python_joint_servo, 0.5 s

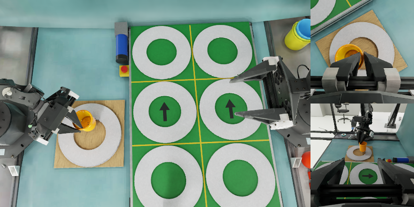R joints 1 -55 70 -3 -8 1, -7 -183 273, -3 99 -12, 100 3 2, 67. L joints 13 -29 67 -45 34 79, -26 222 96, -29 -50 -82, -85 52 -1, 5. Camera -160 -4 769, 28 0 -96, -4 -100 -1
right.servo_j([0.022, -0.961, 1.227, -0.045, -0.144, 0.023])
right.gripper.move(0.067)
left.servo_j([0.235, -0.506, 1.162, -0.793, 0.591, 1.384])
left.gripper.move(0.005)

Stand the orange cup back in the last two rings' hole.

left.servo_j([0.123, -0.463, 1.175, -0.859, 0.543, 1.452])
left.gripper.move(0.000)
